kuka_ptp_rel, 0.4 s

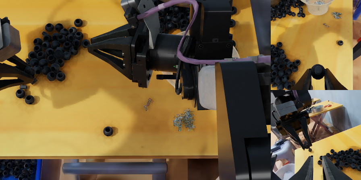R joints 3 81 24 33 -74 -8, 263 -14 178, 20 97 -11, 94 -22 -27, 11. L joints 13 84 46 -54 54 91, 244 110 127, 18 -79 -58, -97 -23 2, 16. Camera -150 -74 755, 50 0 -87, 0 -100 0

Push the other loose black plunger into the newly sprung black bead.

R: PTP_REL {A1 1.65, A2 -7.13, A3 6.49, A4 -31.93, A5 18.43, A6 -0.78}
R: GRIP(12.5)
L: PTP_REL {A1 17.65, A2 -0.55, A3 -12.80, A4 9.66, A5 -0.28, A6 3.35}
L: GRIP(0.0)
